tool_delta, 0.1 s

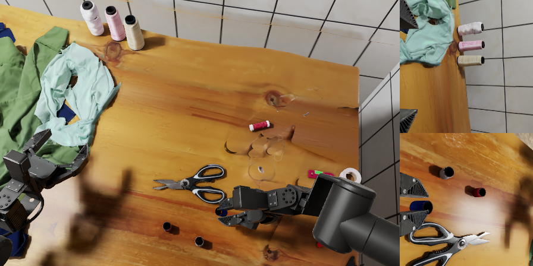R 63 889 181, -61 79 2, -1 -3 100, 21. L -341 825 375, 35 26 90, 93 3 -37, 108. Camera 949, 0 91 42, 100 0 0

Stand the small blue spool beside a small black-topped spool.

R496484505499526504487 L500500500
